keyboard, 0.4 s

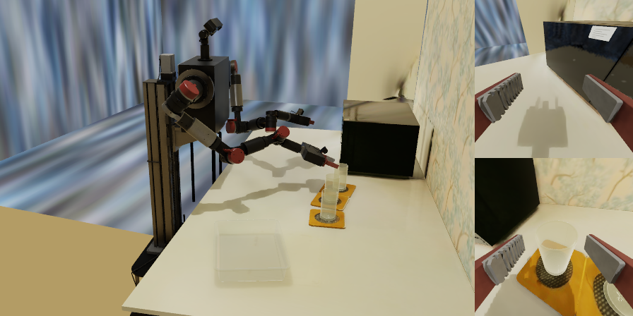R 446 754 1999, 92 40 3, 3 0 -100, 70. L 360 642 2323, 68 31 66, 69 1 -72, 70. Base. Head 0 48. Camera 890, 0 34 94, 100 0 0

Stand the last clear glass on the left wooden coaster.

R> a36 r73 s4
